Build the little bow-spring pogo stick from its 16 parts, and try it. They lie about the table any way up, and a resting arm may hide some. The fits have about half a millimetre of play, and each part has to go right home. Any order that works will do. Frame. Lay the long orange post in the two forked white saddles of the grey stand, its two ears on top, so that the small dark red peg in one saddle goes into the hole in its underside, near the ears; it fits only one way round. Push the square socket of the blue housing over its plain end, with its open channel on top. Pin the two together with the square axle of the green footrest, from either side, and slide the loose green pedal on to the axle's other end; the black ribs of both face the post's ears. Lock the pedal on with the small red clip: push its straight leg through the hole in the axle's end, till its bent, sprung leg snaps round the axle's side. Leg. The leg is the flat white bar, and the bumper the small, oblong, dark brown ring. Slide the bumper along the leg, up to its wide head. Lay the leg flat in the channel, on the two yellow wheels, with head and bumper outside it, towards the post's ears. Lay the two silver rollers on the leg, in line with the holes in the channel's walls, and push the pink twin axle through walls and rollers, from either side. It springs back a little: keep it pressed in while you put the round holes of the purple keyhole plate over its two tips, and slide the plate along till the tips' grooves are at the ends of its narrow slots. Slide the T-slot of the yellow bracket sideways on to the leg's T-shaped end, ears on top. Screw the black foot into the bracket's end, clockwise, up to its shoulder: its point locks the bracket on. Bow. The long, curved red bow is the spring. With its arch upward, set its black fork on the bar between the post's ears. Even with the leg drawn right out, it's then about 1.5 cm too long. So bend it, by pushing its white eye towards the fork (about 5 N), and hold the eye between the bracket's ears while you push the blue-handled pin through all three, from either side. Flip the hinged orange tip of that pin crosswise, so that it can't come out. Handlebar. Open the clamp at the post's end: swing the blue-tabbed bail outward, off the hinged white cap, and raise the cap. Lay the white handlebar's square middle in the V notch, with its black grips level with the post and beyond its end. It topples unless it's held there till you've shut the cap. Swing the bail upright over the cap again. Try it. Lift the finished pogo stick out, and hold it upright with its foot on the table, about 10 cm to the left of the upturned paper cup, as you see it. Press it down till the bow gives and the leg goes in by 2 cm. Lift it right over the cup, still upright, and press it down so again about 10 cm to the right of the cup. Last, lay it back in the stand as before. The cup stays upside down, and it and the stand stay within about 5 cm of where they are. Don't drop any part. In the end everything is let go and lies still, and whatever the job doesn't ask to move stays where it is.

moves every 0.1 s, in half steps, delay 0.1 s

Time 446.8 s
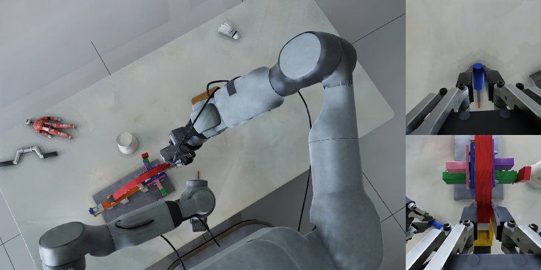C576 R472807303460589477451500587019e558669330 L498838278501598518400502497014e416733234

L504410500511484481490
L505432498515476476490
L503450488513472475490
L506454485511474474490
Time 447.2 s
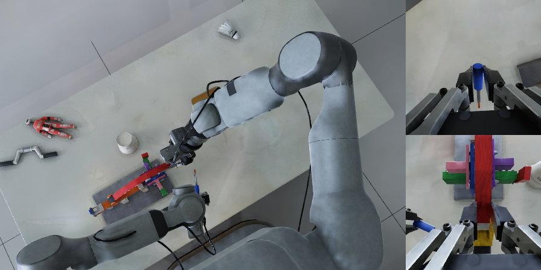C576 R472807303460589477451500587019e558669330 L499823278513595528403518482014e408729225

L503456488511474474490
L501458492514474473490
L501462494514474473490
L497464492511472474490
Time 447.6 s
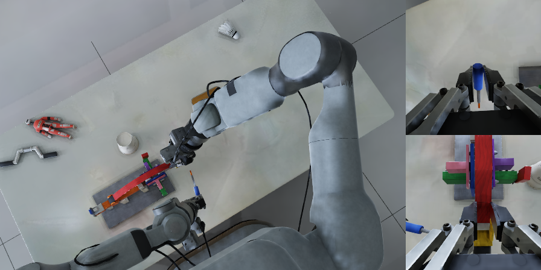C576 R472807303460589477451500587019e558669330 L499815277524588540414538467014e401727211

L494474504508480482490
L492484509504490491490
L489488515504494495490
L490490513504494495490
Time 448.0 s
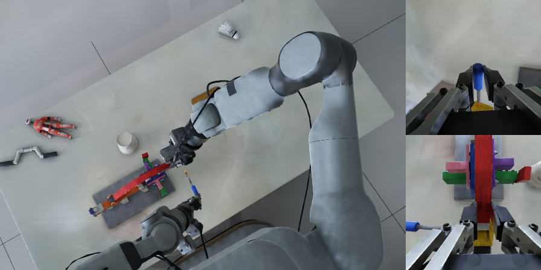C576 R472807303460589477451500587019e558669330 L497811279527584546421547460014e398725202

L491492511502494494490
L493492512502494494490
L490492513504494495490
L492496508
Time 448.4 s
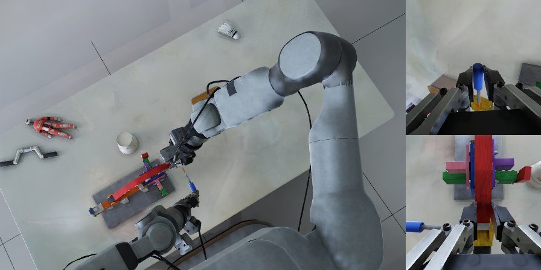C576 R472807303460589477451500587019e558669330 L496809282529582549425551458014e397725200

L495500502
hold
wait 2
L495500502498498499490
L494498504
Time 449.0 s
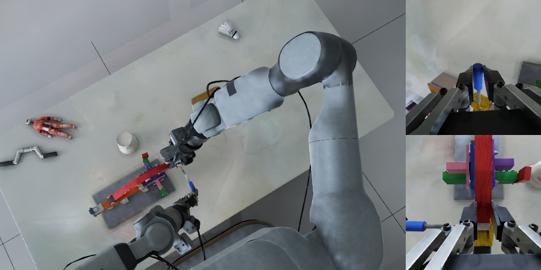C576 R472807303460589477451500587019e558669330 L496809282529582549426552457014e397724200

L492498508
L494498508500498500490
L493498510
L493498510
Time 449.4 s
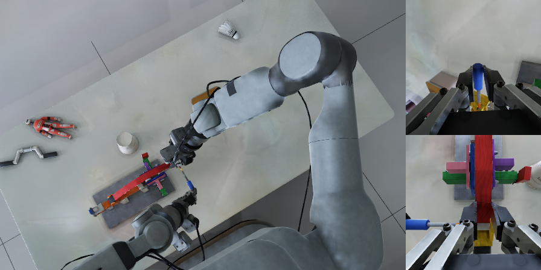C576 R472807303460589477451500587019e558669330 L494809283528582549427552456014e397724200

L493498510
L495498511
L494500513
L494498515
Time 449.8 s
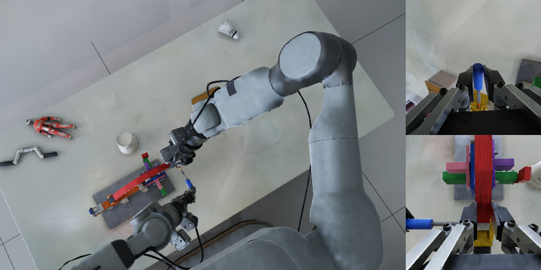C576 R472807303460589477451500587019e558669330 L494809284529582549427552456014e397724200

L491498516
L492498514
L495498511
L497496507
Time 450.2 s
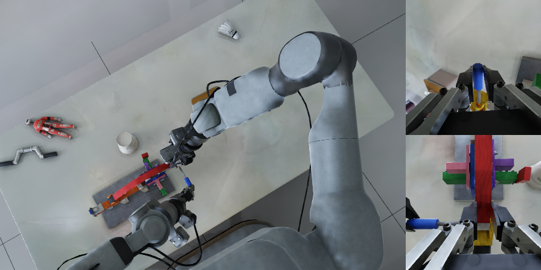C576 R472807303460589477451500587019e558669330 L493809286528582549427551456014e397723201

L499496506
L499496506
L500496504
L500496504
L500496504
L500496504
L500496504
L500496504
L500498504
L500498504
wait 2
L502498505
L504498506
L501498507
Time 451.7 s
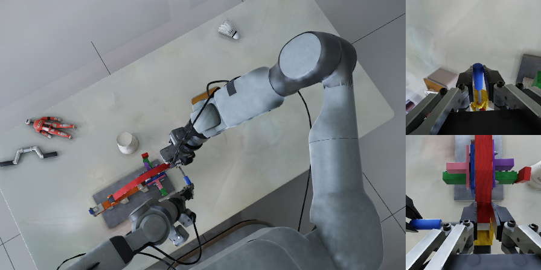C576 R472807303460589477451500587019e558669330 L492809287528582549426551456014e397723201

L499498506
L499498508
L498498510
L497498512
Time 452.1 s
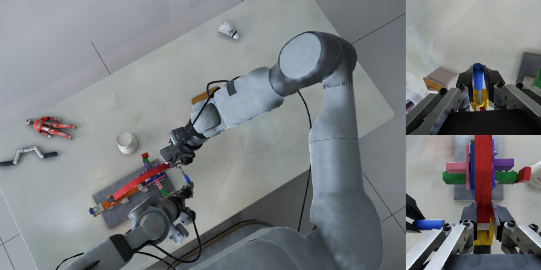C576 R472807303460589477451500587019e558669330 L492809288528583549426551456014e397723202

L495498511
L494498513
L494498515
L491498516
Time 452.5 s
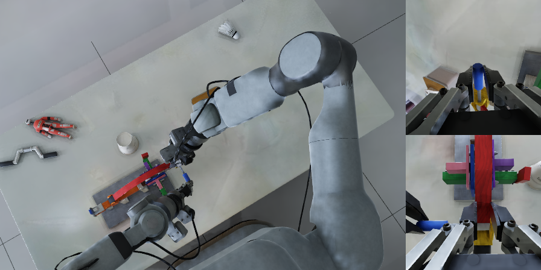C576 R472807303460589477451500587019e558669330 L491809289528583549426551456014e397723203

L491498516
L493498512
L493498510
L494498508
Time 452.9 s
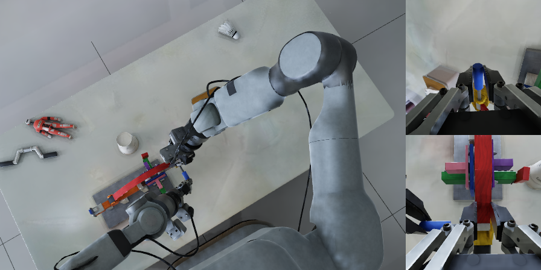C576 R472807303460589477451500587019e559669330 L491809290529583549426551456014e397723203

L494498508
L494498508
L495498507
hold
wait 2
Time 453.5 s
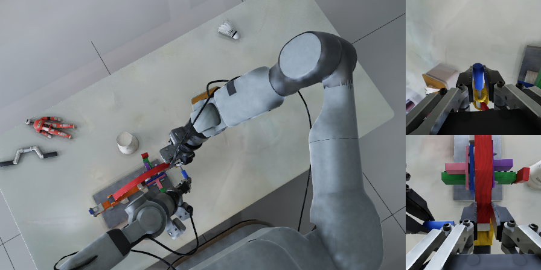C576 R472807303460589477451500587019e559669330 L490809291528582549426551456014e397723203

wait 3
L498500504
L497500507502500501490
L493500512
L492500514
L492500514
L491500516
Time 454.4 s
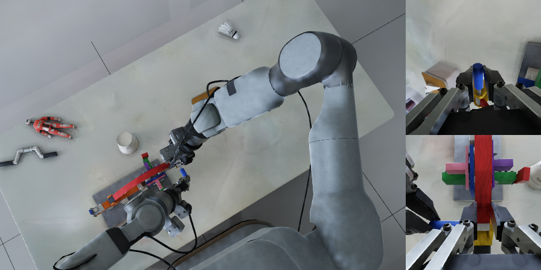C576 R472807303460589477451500587019e559669330 L489809293528582550426552456014e397723204

L494500513
L494498513
L494498513
L495500511
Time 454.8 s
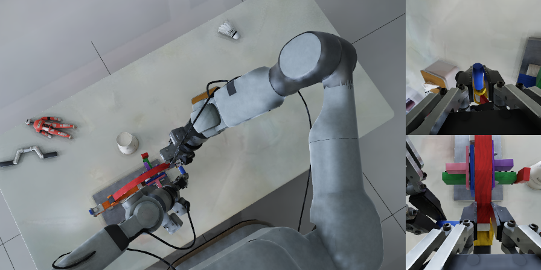C576 R472807303460589477451500587019e559669330 L488809295528582550426551456014e397723204

L497500507
L498498504
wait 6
L498500506
L497500507502498501490
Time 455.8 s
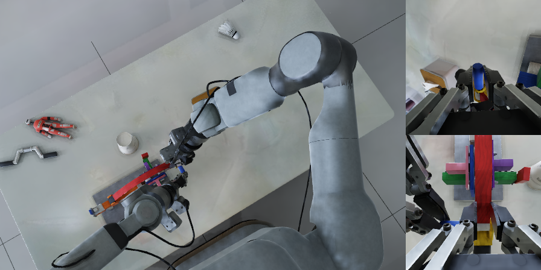C576 R472807303460589477451500587019e559669330 L487809296528582550426551456014e397722205

L498500506
hold
hold
hold
hold
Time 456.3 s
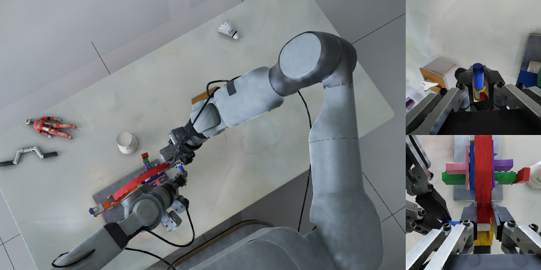C576 R472807303460589477451500587019e559669330 L487809296527582551426552456014e397723205

hold
R503500499500500500514
R503500499500500500512
R503500499500500500509
R499500506
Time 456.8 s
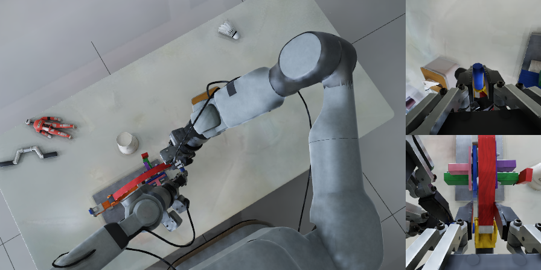C576 R472807302460589477451501587030e559669330 L487809297527582551427552456014e397723205

R499500506
R499500506
R499500506
R499500506
R499500506
R499500506
R499500506
R500500504
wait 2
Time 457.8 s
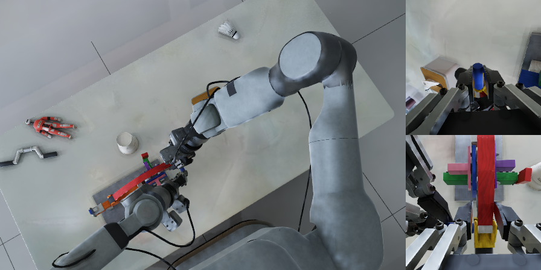C576 R472807302460589477451500587030e559668330 L487809297527582551427552456014e397723205

R511474509502494501500
R523450517506486502500
R514460517509476508500
R506484507511468509500
R505500504512466507500
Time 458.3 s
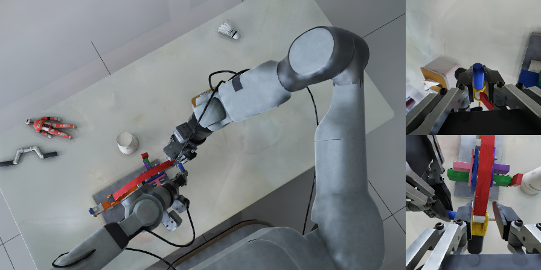C576 R475800304459588475437493577030e561663330 L487809297527582551427552456014e397723205

R501498509513464510500e494498499
R501498509513464510500e496500500
R497498507511468509500
R497498503511466509470
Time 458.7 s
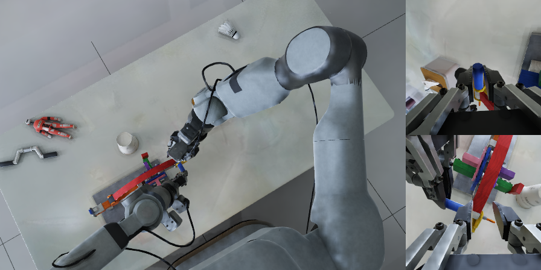C576 R474800305460587473420481557030e560662329 L487809297527582551427552456014e397723205

R501500507513464510470
R501500509513466510481
R501500509511466509500
R499500508511466509500
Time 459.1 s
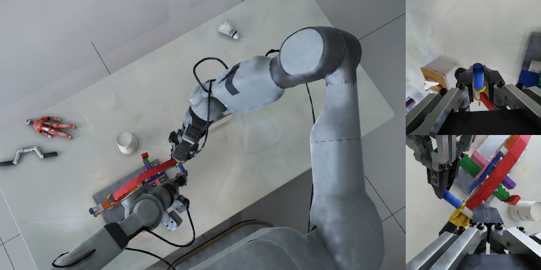C576 R474800305461587469410470532000e557661329 L487809297527582551427552456014e397723205

R498500510513466510500
R499500508513466510500
R499500506513466510500e496504500
R499500506514466508500e497504501
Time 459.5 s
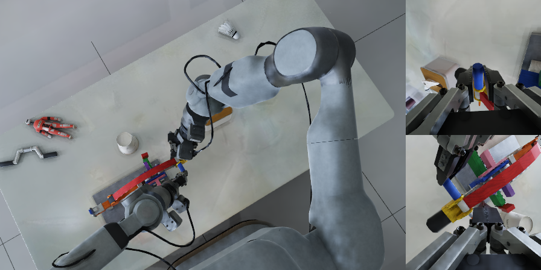C576 R475800307463587468408462504000e554661329 L487809297527582551427552456014e397723205

R492498503510466511500
R490498502510466511500
R492498503513466510500
R491496501512464512500
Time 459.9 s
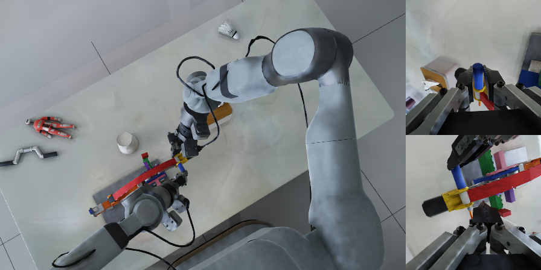C576 R475800308465588467413456477000e553661329 L487809297527582551427552456014e397723205

R490496502510464511500
R491498505510466511500
R490498502512466512500
R493498501510466511500
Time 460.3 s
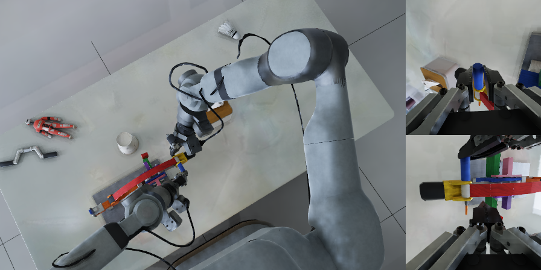C576 R475800309467588466426453451000e551662329 L487809297527582551427552456014e397723205

R491498501510466511500
R492500503513466510500
R492498499511466509500
R491496501510464511500
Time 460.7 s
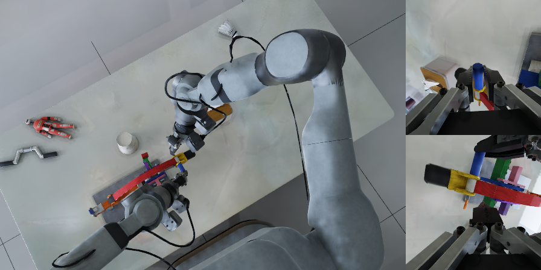C576 R475801309470589465445454430000e550662328 L487809297527582551427552456014e397723205

R492498503512464512500
R490498502512466512500e475486493
R488498502510466511500e471484492
R499502508514466508500
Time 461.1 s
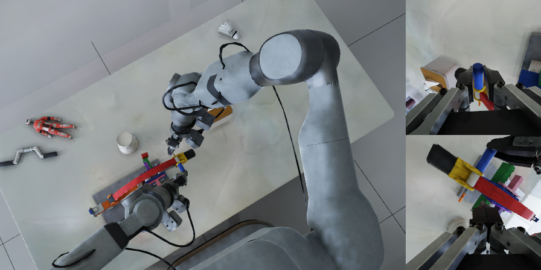C576 R473800309472589464470456415000e547660328 L487809297527582551427552456014e397723205

R501502509513466510500
R500500504511464509500
R500502504513466510500
R497502507513466510500
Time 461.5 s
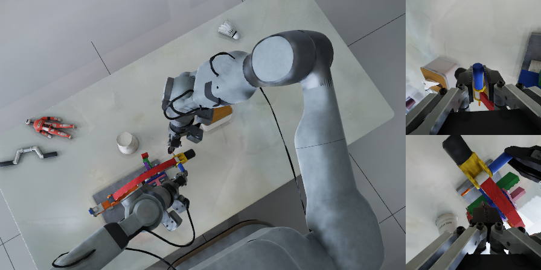C576 R473801311474590466497464407000e544659327 L487809297527582551427552456014e397723205

R501502503511466509500e504506502
R498504506513466510500e509508504
R492500499510466511500
R492500494510464511500
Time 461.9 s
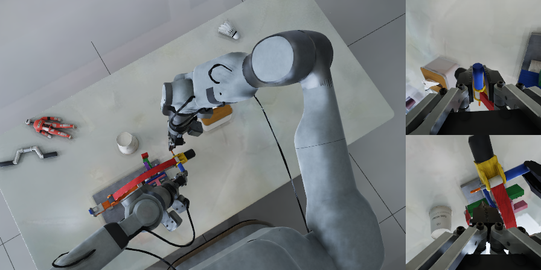C576 R474802312476592468523474406000e544659327 L487809297527582551427552456014e397723205

R494502499510464511500e502504501
R501508503508476506500e508514506
R494510498504488506500
R493512497502488505500
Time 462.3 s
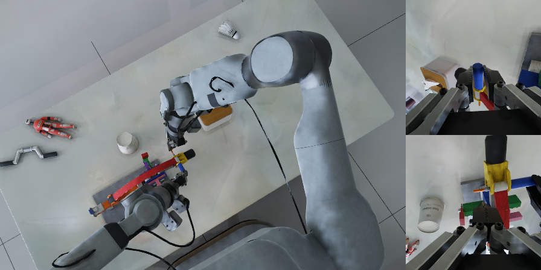C576 R474804313477592470542481411000e543660327 L487809297527582551427552456014e397723205

R494514498503488503500
R497514501506490502500e507520505
R500510500502494501500e511516505
R493500495
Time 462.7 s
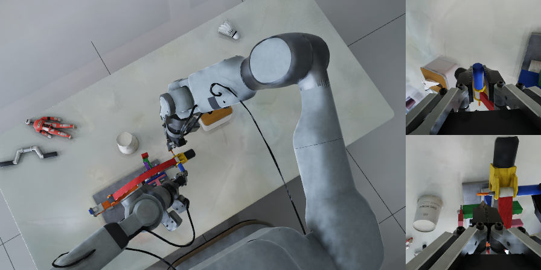C576 R474806313478593470548484414000e543663327 L487809297527582551427552456014e397723205

R492496499
R493498497
R494498498
R496498498
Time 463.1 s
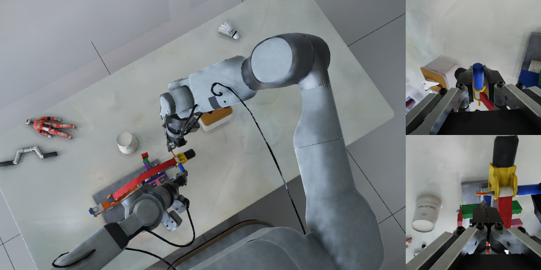C576 R473806313478593470548484414000e544663328 L487809297527582551427552456014e397723205

R496498498
R496498498
R496498498
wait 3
R503504503
R508508506
R511512509
R515514511e519518506
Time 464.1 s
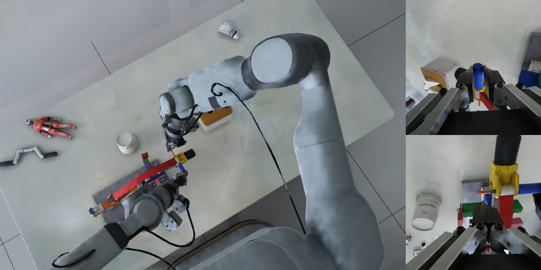C576 R473806313477592469549484414000e545664328 L487809297527582551427552456014e397723205

R516518509e519520506
R506516502
R501516498
R500516500
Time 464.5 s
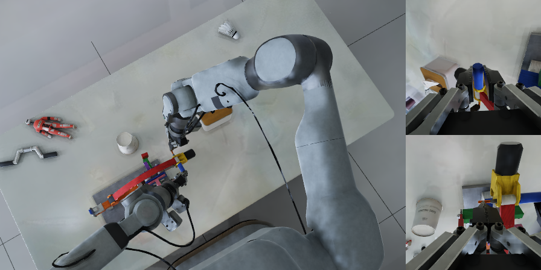C576 R474809314477592469549484414000e546667329 L487809297527582551426552456014e397723205

R503512499
R504508500e507510503
R504504502e510506502
R504504502
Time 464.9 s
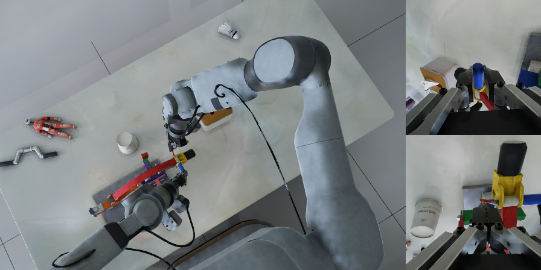C576 R474810313477592470549484414000e546669329 L487809297527582551426552456014e397723205

R506502502
R506502502
R506502502
R504502502
R504502502
R504502502
R504502502
R504502502
R504502502
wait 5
R501508498
R499514497
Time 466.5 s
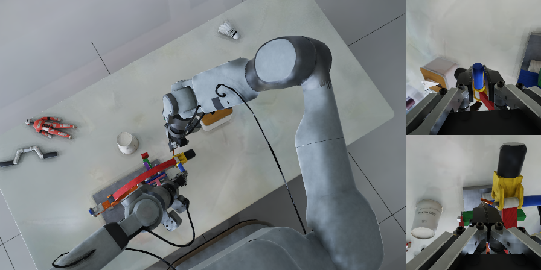C576 R475811314477593470549484414000e547669329 L487809297527582551426552456014e397723205

R500516496
R502516496
R502510496e510514502
R507506499e515510505
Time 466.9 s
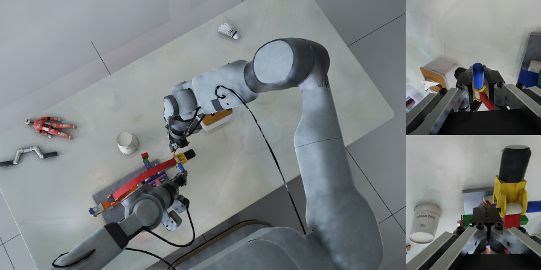C576 R476814314478593470549484414000e547671329 L487809297527582551426552456014e397723205

R506500501
hold
R501498492
R504498486
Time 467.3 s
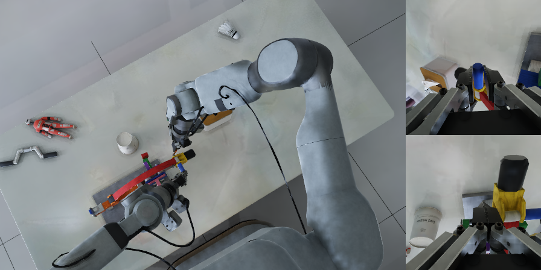C576 R477815314478593470548484414000e549673330 L487809297527582551426552456014e397723205

R501498487
R499498493
R499496497
R499496497
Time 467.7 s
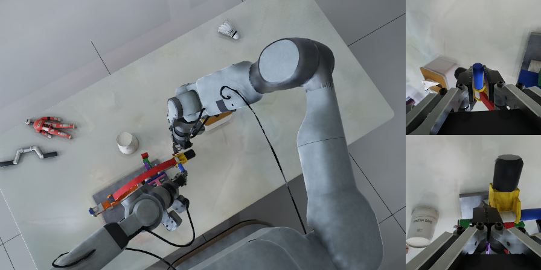C576 R477814313477593470549484414000e549672330 L487809297527582551426552456014e397723205

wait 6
R497494507
R493486517
R495464526 L500500500500500500518
R497450527 L500500500500500500518
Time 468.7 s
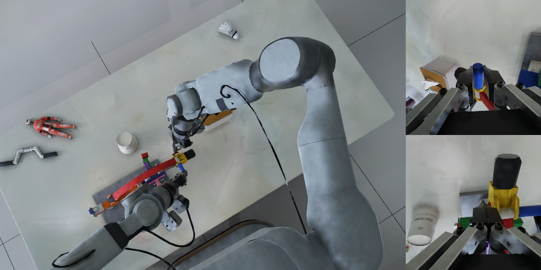C576 R477811314478592469549483415000e550670330 L487809297527582551427552456015e397723205

R499462522 L502500501500500500515
R503470514 L511500496500502500505
R507472514 L511500496
R505472518 L511500494
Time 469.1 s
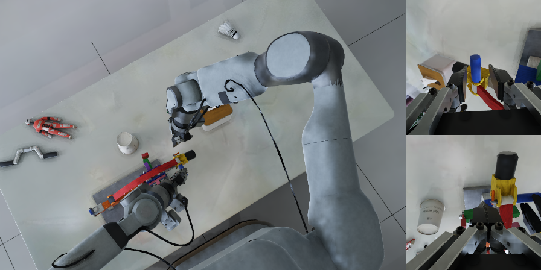C576 R478804317477592469549483414000e552665329 L485809298525582552426551456030e397722205

R507478514 L514500493
R507484509 L514500493
R507486509 L512500492
R507488509 L512500492
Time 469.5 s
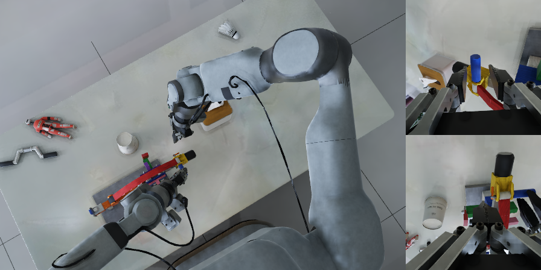C576 R478800318477592469549483414000e554662329 L485809298525582552426551456030e397722205

R506488511 L512502492
R506488511 L511502494
R504490511 L512502492
R503496508 L512502492
